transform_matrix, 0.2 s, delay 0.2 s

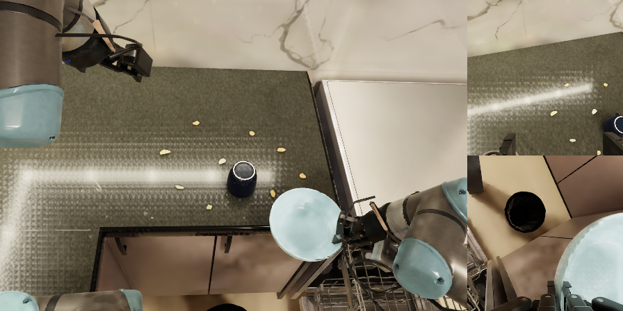R 377 -202 88, 5 36 -93, 14 92 36, 8. L 383 282 411, 47 6 -88, 14 -99 1, 88. Camera -3 0 849, 56 9 -82, 29 -95 9
right matrix: -0.990 0.135 0.048 0.377 0.143 0.924 0.355 -0.202 0.004 0.359 -0.933 0.088; gripper: 0.008
left matrix: 0.871 0.139 0.471 0.383 0.125 -0.990 0.061 0.282 0.475 0.006 -0.880 0.411; gripper: 0.088

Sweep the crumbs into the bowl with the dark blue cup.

right matrix: -0.990 0.136 0.046 0.267 0.144 0.923 0.357 -0.084 0.006 0.360 -0.933 0.073; gripper: 0.000
left matrix: 0.860 -0.101 0.501 0.401 -0.078 -0.995 -0.066 0.198 0.505 0.017 -0.863 0.295
